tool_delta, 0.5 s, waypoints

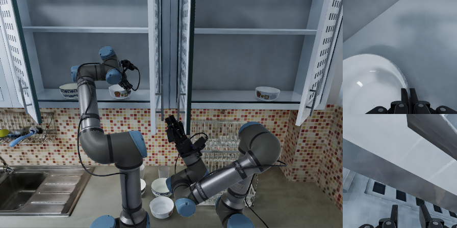R -4 404 962, -47 -84 28, 51 0 86, 31. L -254 389 1353, 22 79 58, 77 23 -60, 6. Camera 1057, 0 37 93, 100 0 0

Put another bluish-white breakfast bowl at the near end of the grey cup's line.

R500500500500500500501 L521492472500500500494
